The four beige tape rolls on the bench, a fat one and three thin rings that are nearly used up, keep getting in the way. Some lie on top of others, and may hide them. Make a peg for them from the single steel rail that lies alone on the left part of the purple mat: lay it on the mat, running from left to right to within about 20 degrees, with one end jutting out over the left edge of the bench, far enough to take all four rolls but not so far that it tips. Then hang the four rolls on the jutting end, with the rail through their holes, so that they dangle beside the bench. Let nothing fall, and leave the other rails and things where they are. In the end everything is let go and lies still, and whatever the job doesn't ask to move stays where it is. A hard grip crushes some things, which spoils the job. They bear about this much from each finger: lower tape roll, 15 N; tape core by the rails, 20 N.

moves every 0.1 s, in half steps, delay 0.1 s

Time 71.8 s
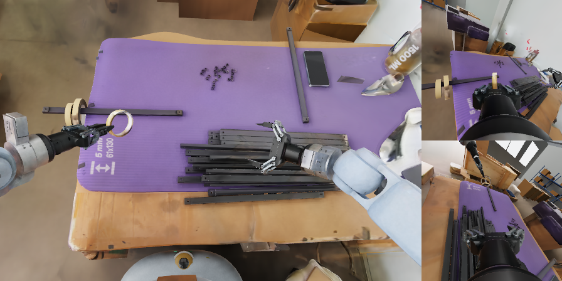C566 R548676327440563549523455586102e631595215 L442676335554557562584465460017e358629209

R575510500489510493500 L433504509502486512500
R577508500489510493500 L429502509502486512500
R576510498489510493500 L427504510502486512500
R577510500489512495500 L425504512502484512500
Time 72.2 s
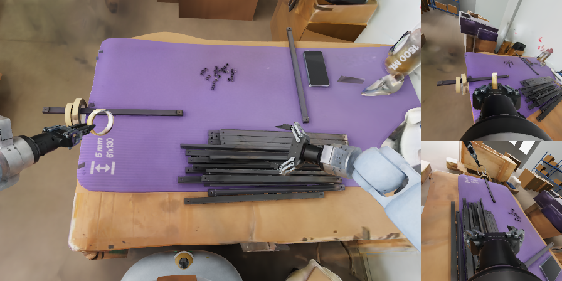C566 R563678326446570547526461588102e629591212 L428678336543561567590473467017e358630204

R575510500489512495500 L427504510502486514500
R577510500489510493500 L427504510502486514500
R576510498487510494500 L425504510502484512500
R576510498487510496500 L425504510502486512500
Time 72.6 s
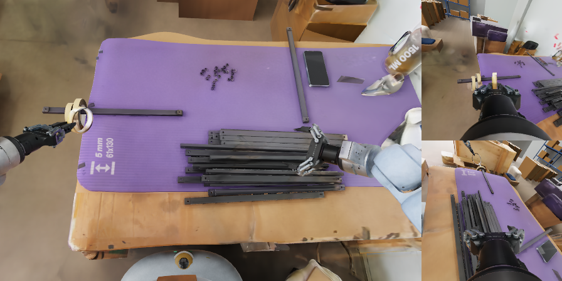C566 R578680326452576544531468590102e627588210 L414679338530564571595482477017e359630200

R576512498489512495500 L424504508502486512500
R576512498489512493500 L424506508502484512500
R576512496487510494500 L424506508502484512500
R578512498487510496500 L426508508502486512500
